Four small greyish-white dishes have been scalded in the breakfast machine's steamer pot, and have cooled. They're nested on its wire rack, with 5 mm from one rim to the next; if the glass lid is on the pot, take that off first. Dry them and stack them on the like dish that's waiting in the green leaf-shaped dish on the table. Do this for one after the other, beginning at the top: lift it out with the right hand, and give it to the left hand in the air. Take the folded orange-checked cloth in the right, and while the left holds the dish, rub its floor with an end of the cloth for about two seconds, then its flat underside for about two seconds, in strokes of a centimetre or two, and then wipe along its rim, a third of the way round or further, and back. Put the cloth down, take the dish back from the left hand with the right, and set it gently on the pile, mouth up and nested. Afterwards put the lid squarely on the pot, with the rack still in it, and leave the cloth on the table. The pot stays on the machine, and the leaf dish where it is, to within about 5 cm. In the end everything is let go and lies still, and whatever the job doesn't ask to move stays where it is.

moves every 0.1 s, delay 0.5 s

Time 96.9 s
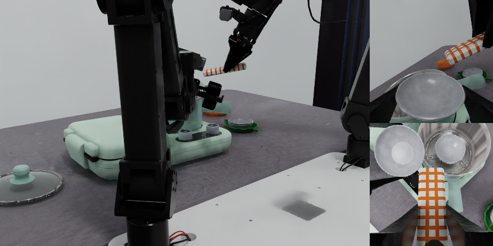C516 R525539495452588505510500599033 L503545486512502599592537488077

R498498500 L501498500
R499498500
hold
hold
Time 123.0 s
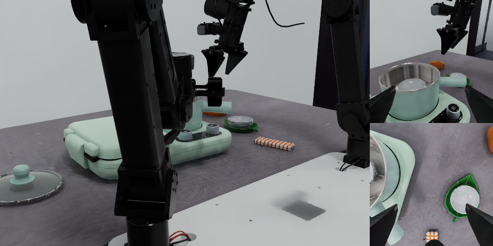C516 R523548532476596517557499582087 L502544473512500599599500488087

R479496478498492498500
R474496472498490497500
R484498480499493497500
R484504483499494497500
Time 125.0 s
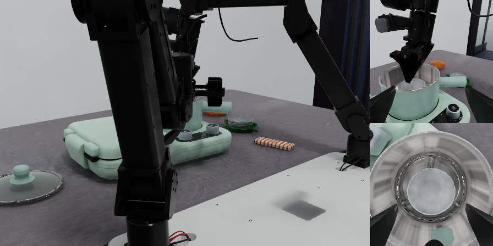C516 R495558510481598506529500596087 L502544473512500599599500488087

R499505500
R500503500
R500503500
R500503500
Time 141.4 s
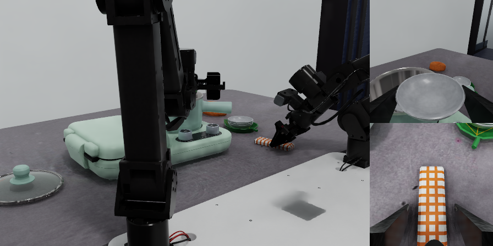C516 R562591507449577538559500581058 L503545487511503599599499489077

R500500500499500500489
R500501500499500500489
R500500499499500500489
hold
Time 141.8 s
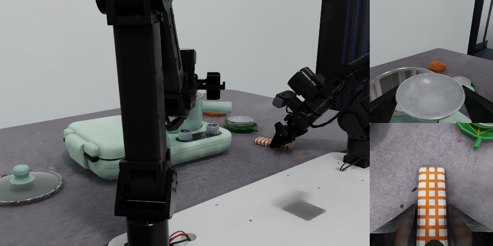C516 R561592508448577538559500581038 L503545487511503599599499489077

hold
hold
hold
R499486499
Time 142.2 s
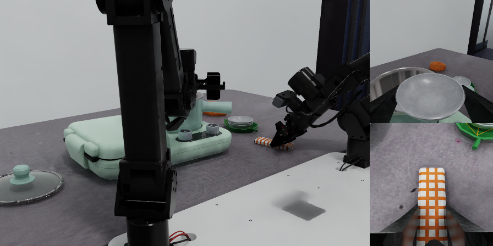C516 R561592508448576538559500581033 L503545487511503599599499489077

R498471498500499499490
R498470498
R496473494499497498490 L500500500501501512490
R492471490499495497490 L500500500502501525490
R488467489499494498490 L499500500503501533490
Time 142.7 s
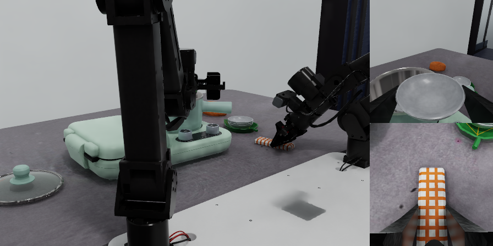C516 R561591508448577538559500581033 L503545487511503599599499489077

R494479493499497498490 L499500500503500525490
R491483491499495497490 L499499500503500525490
R485480486499491496490 L499499500504500530490
R479474483499489497490 L499499500504501534490
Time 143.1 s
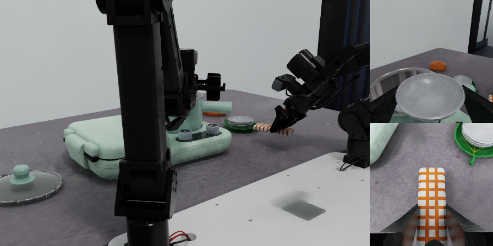C516 R559579506447577535555499583033 L504545487512504599599507488077

R486482489499493498490 L499499500503500525490
R487484488499493497490 L499500500503500525490
R483480484499491496490 L499500500503500529490
R478475482499489497490 L499500500504500534490
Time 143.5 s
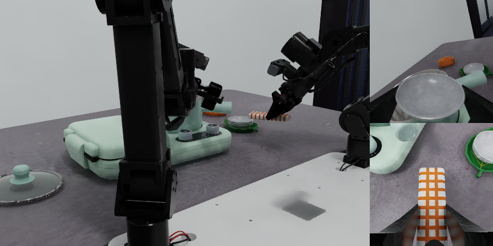C516 R555570502447580529547499588033 L503545487512504599590541487077

R486483489499493498490 L499500500503500525490
R486484488499493497490 L499500500503500526490
R482480484499490496490 L499500500504500531490
R478477482499489497490 L499500500504500535490
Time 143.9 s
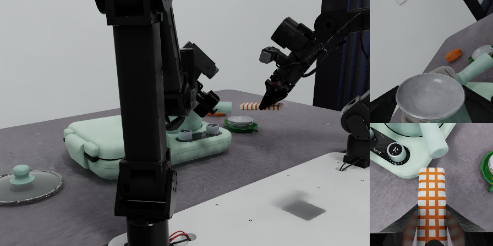C516 R548562496447582521535499594033 L503545487513504599570570488077

R478481484499491497490 L499499499504500523490
R480485487499493498490 L499499499503499510490
R482488490499495498490 L499499499503499502490
R488492493499497499490
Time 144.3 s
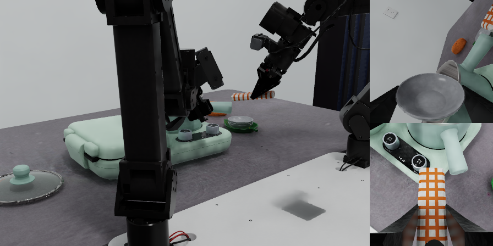C516 R541554491448585514524499597033 L503545487513504599540591491077

R490495495 L498499500
R490496496
R489494496500499501490
R491496497
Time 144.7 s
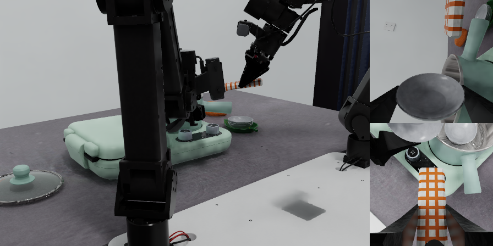C516 R533546486450586507514499599033 L503545487513503599516599495077

R492497498
R494498499
R494497499
R493497499
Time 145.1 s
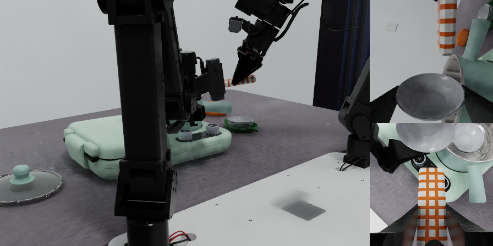C516 R529545484452587505510500599033 L503545487513502599516599496077

R492497499
R495499500
R497499500
R498499501
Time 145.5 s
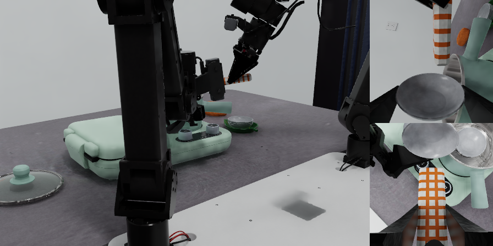C516 R527544483451587505510500600033 L503545487512502599516599496077

R498499501
hold
hold
hold
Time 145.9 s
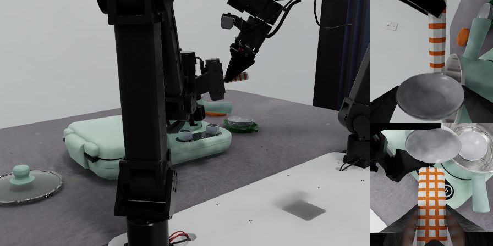C516 R525543482451587504510500600033 L503545487512502599516599496077

hold
R489500500
R479501499
R475502499
R477501500
R482500500
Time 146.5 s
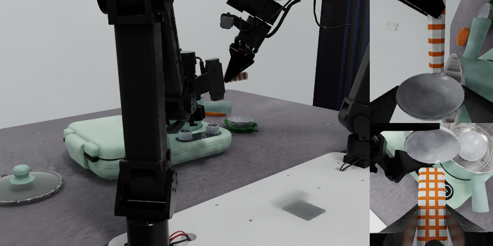C516 R525543482451587505510500599033 L503545487512502599516599496077

R486500500
R493500504
R498500509 L502500499
R500500511 L503499499
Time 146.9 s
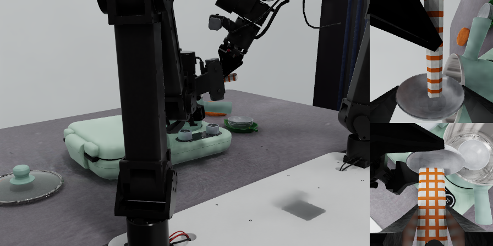C516 R517543482452587505510500599033 L503545487512502599516599496077

R500499512 L503499500
R499499503 L503499500
R498500494 L503499500
R497500490 L502500500
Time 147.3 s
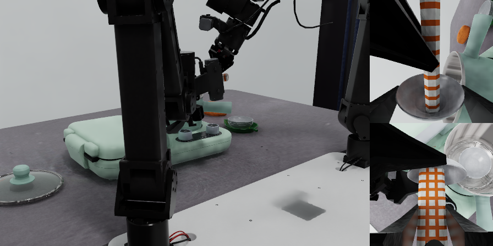C516 R513544482452587505510500599033 L502545487510502599516599496077

R496500487
R497500496
R498499505
R499499510
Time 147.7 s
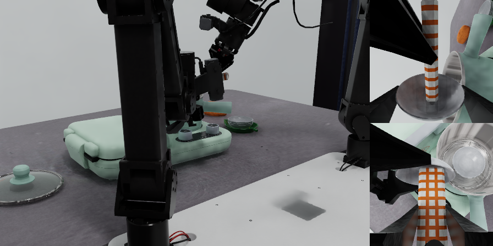C516 R514544485452588506511500599033 L502545487510502599516599497077

R500499513
R498499504
R497499494
R496499490
